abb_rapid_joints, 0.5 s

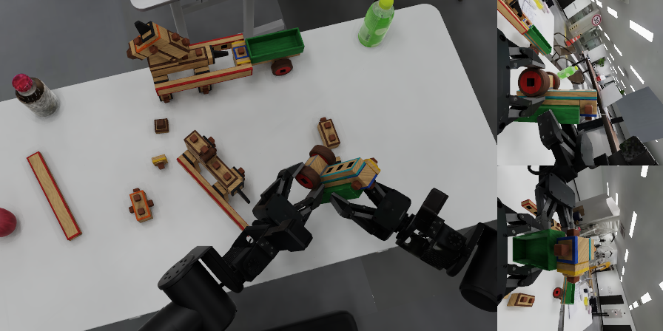R joints -12 -66 68 -103 -56 -36 -2, 396 -181 170, 75 64 -12, 62 -76 -18, 52. L joints -22 28 -64 -104 10 12 7, 428 -118 183, 61 -77 -19, -76 -52 -39, 51. Camera 239 46 1045, 27 -7 -96, -25 -97 0
T_ROB_R: MoveAbsJ [-11.7,-65.7,68.4,-103.3,-55.9,-36.0,-1.9], vmax, fine, tool0;
T_ROB_R: g_MoveTo 52.0;
T_ROB_L: MoveAbsJ [-22.1,28.1,-63.8,-104.0,9.7,12.2,6.6], vmax, fine, tool0;
T_ROB_L: g_MoveTo 51.2;

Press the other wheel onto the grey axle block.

T_ROB_R: MoveAbsJ [-12.5,-66.1,68.2,-104.0,-55.5,-34.1,-2.6], vmax, fine, tool0;
T_ROB_R: g_MoveTo 10.7;
T_ROB_L: MoveAbsJ [-19.0,34.7,-63.3,-111.2,10.1,12.0,7.9], vmax, fine, tool0;
T_ROB_L: g_MoveTo 49.4;
